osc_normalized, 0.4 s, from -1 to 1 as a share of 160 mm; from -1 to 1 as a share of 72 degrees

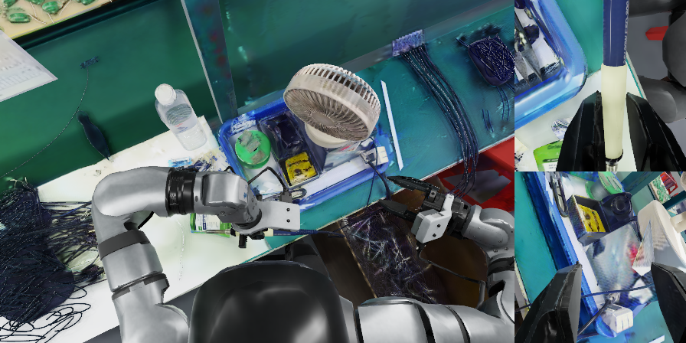R 198 -249 131, 50 78 -38, 72 -13 68, 49. L 145 6 83, -21 -22 -95, -97 11 19, 17. Camera 109 14 720, 24 -2 -97, -8 -100 0

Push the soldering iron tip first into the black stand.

[0.000, 0.000, 0.000, 0.000, 0.000, 0.000, -0.25, 0.041, -0.245, 0.142, -0.255, -0.193, -0.142, 0.93]
